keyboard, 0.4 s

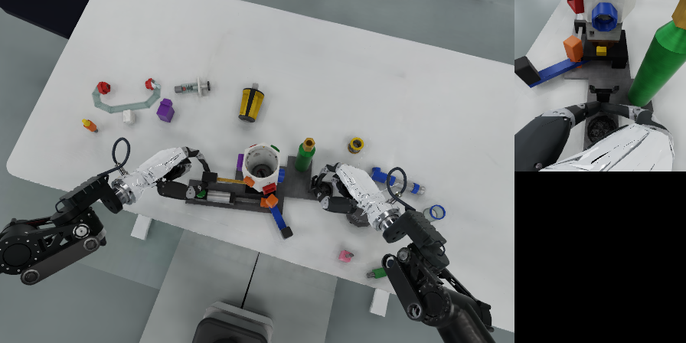R 103 715 169, -78 62 9, 11 -1 99, 0, tips -1 115 194, -2 150 200, -11 117 143, -31 122 144, -48 129 144. L -116 691 184, 86 50 -12, 14 0 99, 20, tips 26 106 197, 28 157 205, 31 119 145, 50 121 142, 66 128 140. Camera 760, -2 96 27, 100 2 0

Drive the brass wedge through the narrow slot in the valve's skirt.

L> d3 s1 x20
